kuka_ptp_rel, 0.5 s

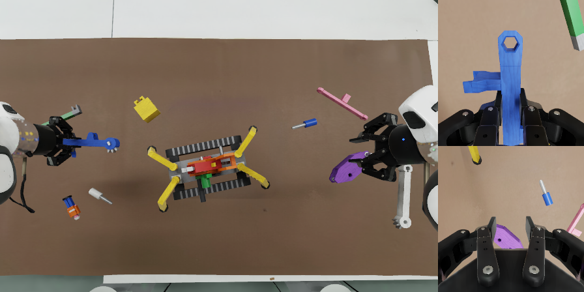R joints 1 -8 2 -122 12 115 -81, 510 -326 220, -1 20 -98, 99 -15 -4, 46. L joints 23 4 -24 -129 -5 138 -80, 552 428 78, 8 -8 -99, 100 -5 8, 21. Camera 462 0 748, 11 0 -99, 0 -100 0

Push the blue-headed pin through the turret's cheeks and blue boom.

R: PTP_REL {A1 1.16, A2 10.79, A3 0.93, A4 6.06, A5 -5.42, A6 5.07, A7 -6.17}
R: GRIP(45.9)
L: PTP_REL {A1 -0.37, A2 -4.60, A3 -1.49, A4 -5.41, A5 -5.15, A6 6.46, A7 14.95}
L: GRIP(0.2)
